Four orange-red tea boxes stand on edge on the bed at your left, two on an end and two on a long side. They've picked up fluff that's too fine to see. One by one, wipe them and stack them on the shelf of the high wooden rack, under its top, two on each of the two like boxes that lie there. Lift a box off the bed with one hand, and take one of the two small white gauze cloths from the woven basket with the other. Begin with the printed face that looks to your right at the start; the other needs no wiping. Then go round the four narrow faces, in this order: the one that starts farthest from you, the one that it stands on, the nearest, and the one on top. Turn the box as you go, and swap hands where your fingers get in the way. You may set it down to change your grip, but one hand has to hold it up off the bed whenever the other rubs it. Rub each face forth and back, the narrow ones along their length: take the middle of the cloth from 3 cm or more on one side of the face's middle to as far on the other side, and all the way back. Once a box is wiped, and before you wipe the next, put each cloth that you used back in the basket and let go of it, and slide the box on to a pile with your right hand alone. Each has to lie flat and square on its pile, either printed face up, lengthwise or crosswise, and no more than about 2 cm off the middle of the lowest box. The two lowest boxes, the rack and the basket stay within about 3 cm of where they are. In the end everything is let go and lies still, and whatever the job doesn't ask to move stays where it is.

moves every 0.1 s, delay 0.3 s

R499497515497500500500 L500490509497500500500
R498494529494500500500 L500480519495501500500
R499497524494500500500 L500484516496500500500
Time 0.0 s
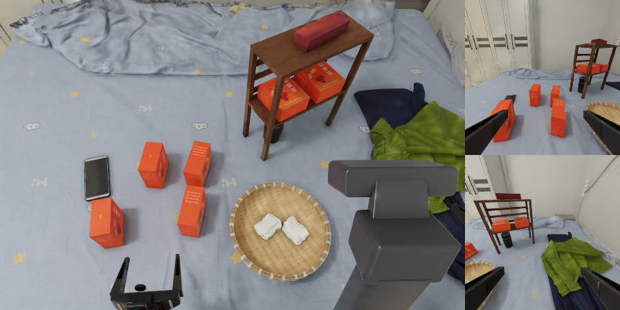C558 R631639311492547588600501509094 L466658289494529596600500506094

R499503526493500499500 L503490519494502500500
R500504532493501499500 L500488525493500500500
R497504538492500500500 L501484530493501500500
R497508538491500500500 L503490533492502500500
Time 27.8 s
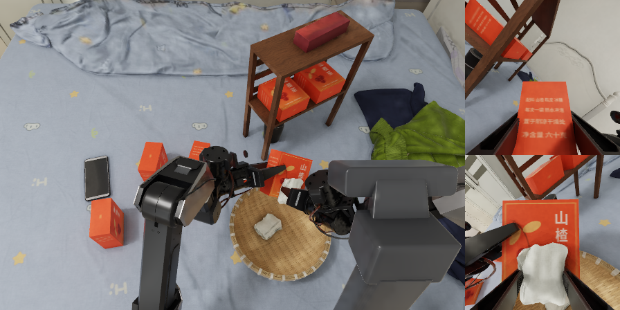C558 R544675333463568563589545503043 L538667350591512539536430439049

R512479499500496501490 L499504500511501506490
R512476506501492502490 L499505500524502511490
R515476513502489502490 L499505500533503514490
R517478516503486502490 L499506499538504517490
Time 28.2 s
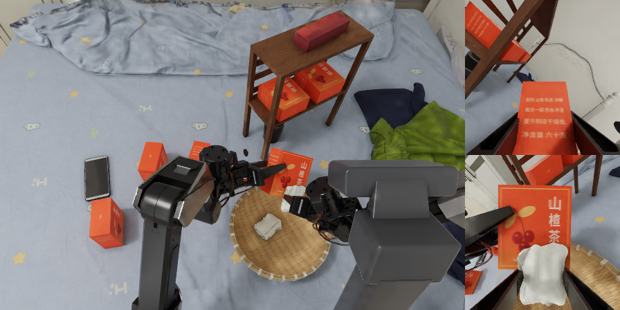C558 R546672330462570560590544506043 L538666350591511539537436433049

R518480519503485502490 L498509499538504518490
R518481521503485502490 L498509499538505517490
R517483522504484502490 L498508500539505517490
R516483523504484503490 L498508500539504518490
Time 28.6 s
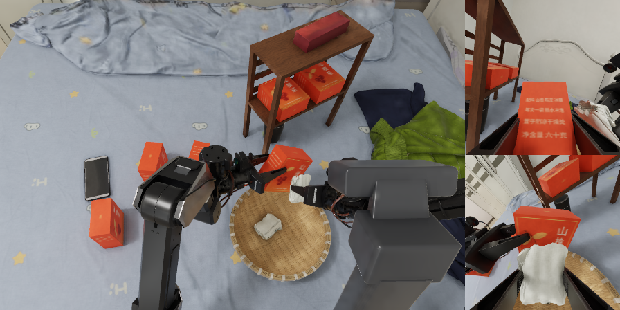C558 R549666334449568553586545524043 L538665350591510540541485410049

R514488522504486503490 L498508500533503515490
R512491521504488502490 L498507500526503512490
R508496513502493500490 L498508501515501508490
R505498512501495500490 L498508500503500504490
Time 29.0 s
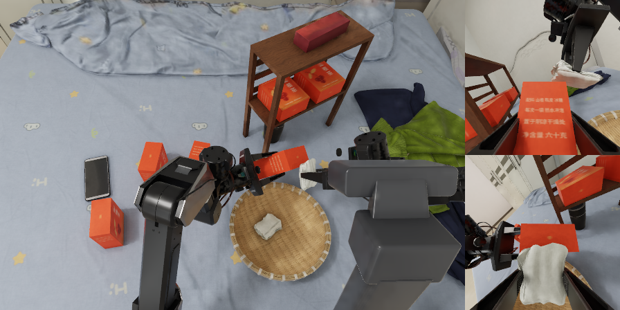C558 R554659343433563539573546551042 L539665350591510539528553420049

R501502509500492501490 L497508500
R502504509500494500490 L497507501
R500506506 L497506501
R496507503 L498506501
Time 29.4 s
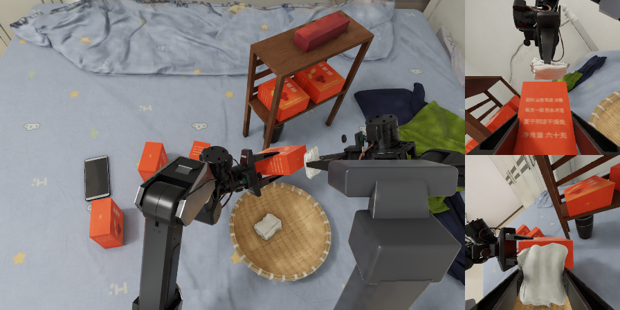C558 R556657347427560533565546561042 L539666349592511539523565427049

R495507502 L498506501
R494507502 L498504500
R495505502 L499503500
R497504501
